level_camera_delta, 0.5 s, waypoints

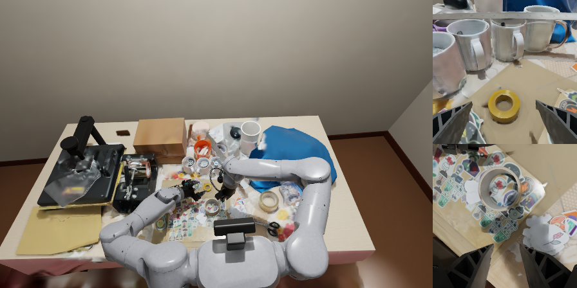R 11 1051 467, -16 98 -13, 76 21 62, 27. L -121 1155 592, 66 53 53, 63 -1 -78, 69. Camera 1214, -2 79 62, 100 3 0

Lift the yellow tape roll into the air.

R501500500500500500501 L523544515500500501501
